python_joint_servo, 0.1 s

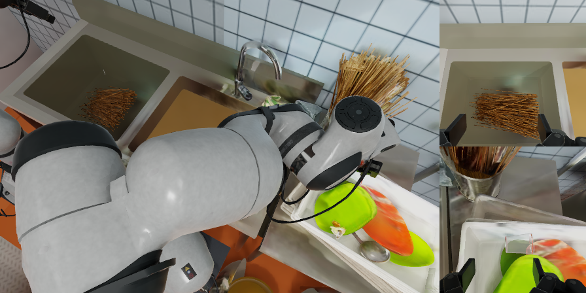R joints -25 -22 -14 -151 -14 151 -26, 383 -620 521, 28 -27 -92, -8 -96 25, 76. L joints 4 -63 8 -160 3 124 8, 348 360 651, 48 -2 -88, -1 -100 2, 90. Camera -29 -447 1208, 39 21 -90, 47 -88 0
right.servo_j([-0.441, -0.379, -0.251, -2.635, -0.247, 2.640, -0.461])
right.gripper.move(0.076)
left.servo_j([0.061, -1.107, 0.140, -2.795, 0.047, 2.170, 0.132])
left.gripper.move(0.090)

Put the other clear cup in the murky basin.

right.servo_j([-0.433, -0.342, -0.289, -2.608, -0.234, 2.661, -0.517])
